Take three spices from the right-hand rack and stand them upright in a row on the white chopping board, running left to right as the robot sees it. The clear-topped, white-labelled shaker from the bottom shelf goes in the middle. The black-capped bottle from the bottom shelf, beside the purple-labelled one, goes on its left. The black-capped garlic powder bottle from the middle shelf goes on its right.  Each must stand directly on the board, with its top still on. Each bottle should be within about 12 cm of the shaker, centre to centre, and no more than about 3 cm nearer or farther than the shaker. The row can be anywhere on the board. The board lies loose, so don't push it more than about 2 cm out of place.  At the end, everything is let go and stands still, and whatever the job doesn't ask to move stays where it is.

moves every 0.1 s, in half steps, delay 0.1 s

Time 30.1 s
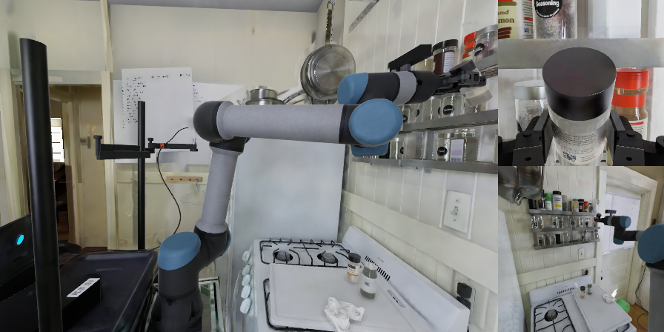C505 R626450378600491504504499400038

R416594510497498530490
R437640517498498532490
R452650519498498532490
R468660520499498530490
R472660520497498530490
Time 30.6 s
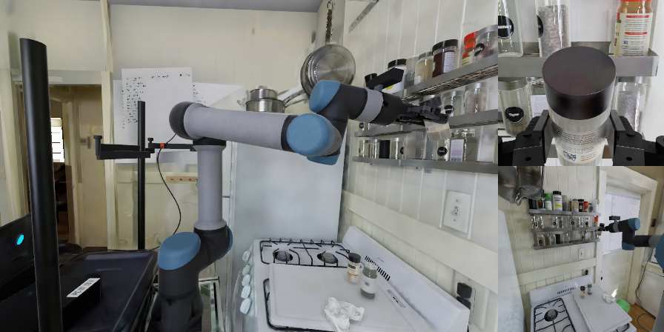C505 R611476381598516506506499400038

R479662521498498528490
R482662522497498526490
R484664521498498523490
R486664522498498523490
R490664520499498521490
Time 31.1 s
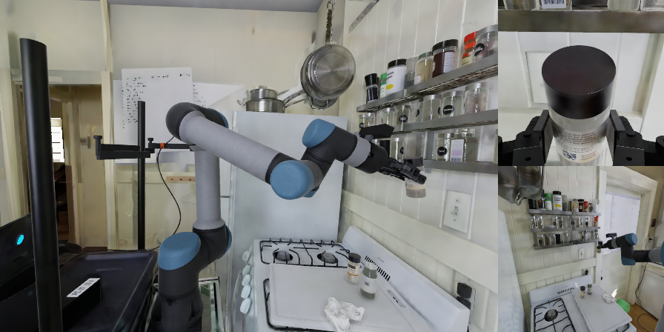C505 R606517386592539507508499400038

R492666520499498521490
R493666517500498518490
R494666519499500516490
R495666518498500514490
R495666518497500512490
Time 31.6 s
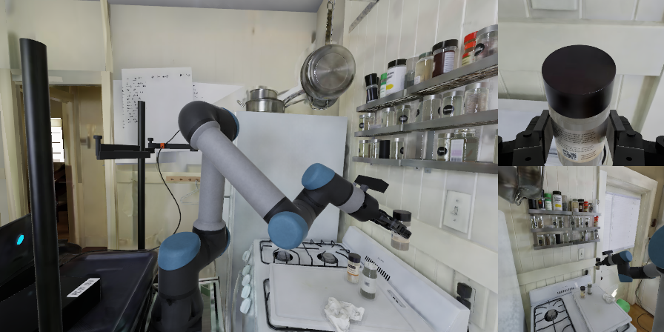C505 R605551390586550508509500400038

R496666515500498509490
R498664514
R498642510
R497622508
R498586505
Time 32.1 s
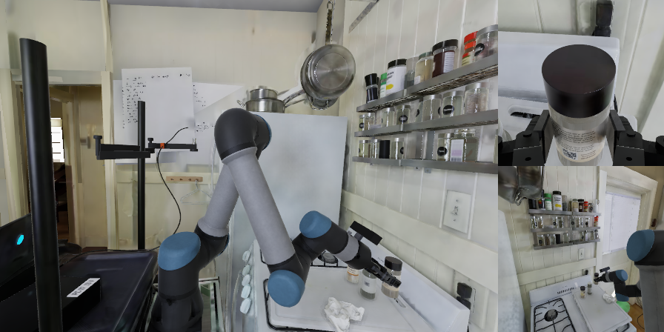C505 R605589393584554508509500400038

R497566504
R499540503
R498530501
R500518500
R500514500
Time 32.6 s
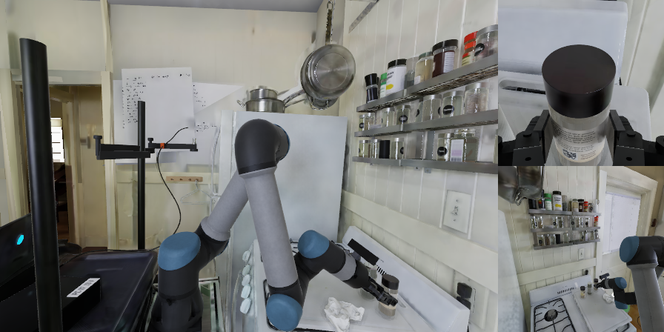C505 R605599393583554508509500400038

R500512500
R500510500
R500506500
R500504500
hold
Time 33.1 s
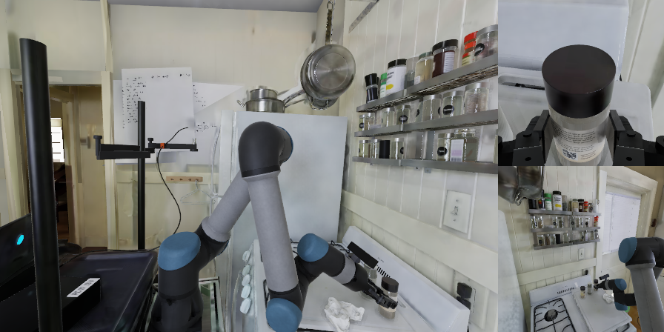C505 R605601393584554508509500400038

R500504500
R500504500
R500504500
R500504500
R500504500
R500502500500500500520
R498502501500500500520
R498502501500500500520
R500500500500500500514
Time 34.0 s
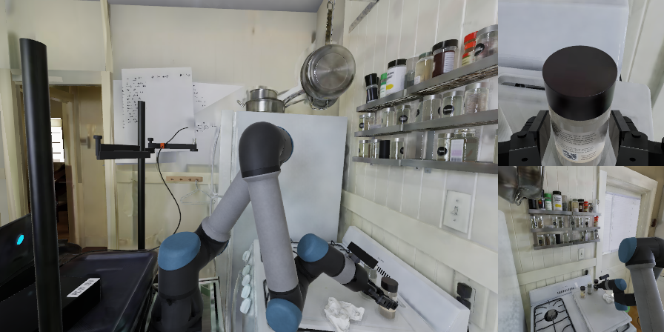C505 R605601393584554508509500400050

R500500500
hold
hold
R486490498
R472482498
R448462494
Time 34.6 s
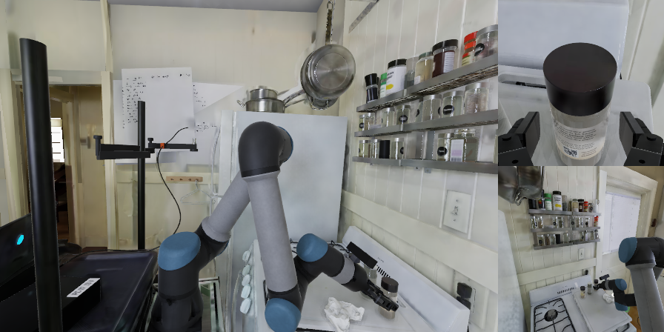C505 R603601393584554508509500400058

R435450494
R422438491
R420434492
R424434490
R431436491
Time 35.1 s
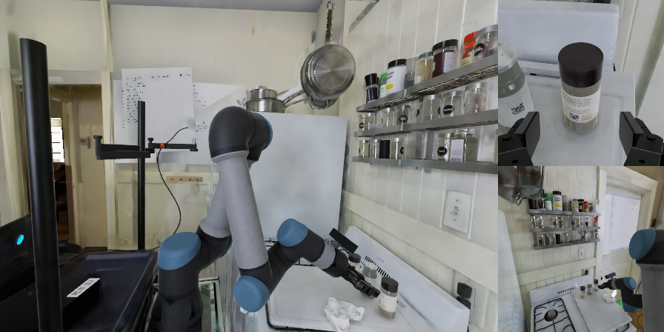C505 R586588392584554508509500400058

R450452493
R465464497
R484484499
R493492499
hold
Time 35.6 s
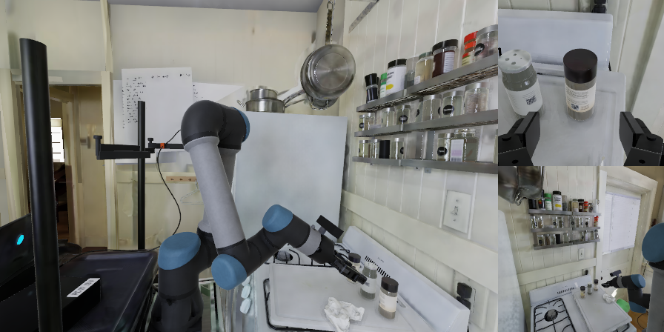C505 R579581391584554508509500400058

hold
hold
hold
hold
hold
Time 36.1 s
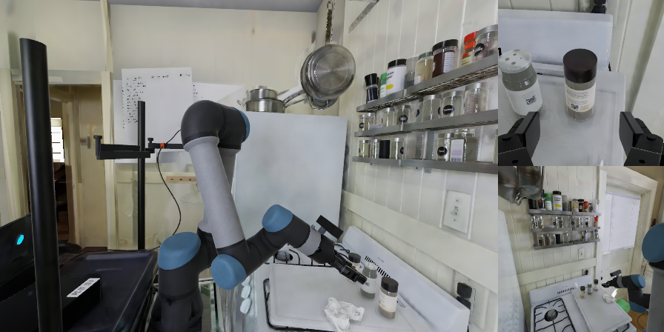C505 R578581391584554508509500400058

hold
hold
hold
hold
hold
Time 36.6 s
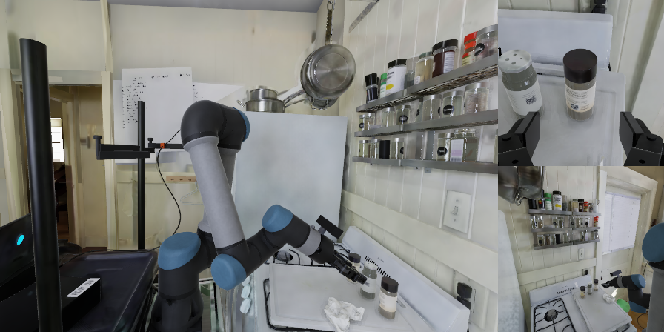C505 R578581391584554508509500400058

hold
hold
hold
hold
hold
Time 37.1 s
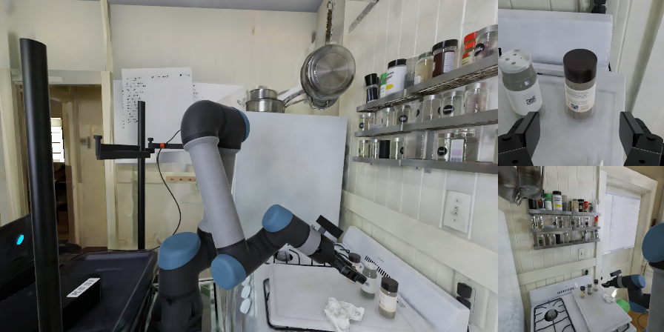C505 R578581391584554508509500400058

done
